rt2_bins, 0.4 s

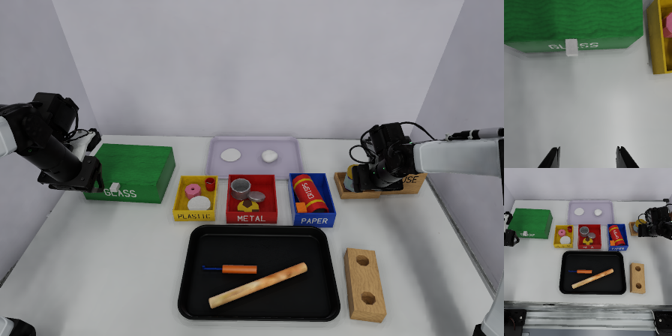R 458 -312 80, 57 -3 -82, -3 100 -6, 73. L 326 365 184, 38 -5 -92, -11 -99 0, 44. Camera -169 5 677, 75 0 -66, 1 -100 1

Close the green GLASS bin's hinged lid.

0 40 112 161 138 177 157 54 105 124 142 126 124 122 135
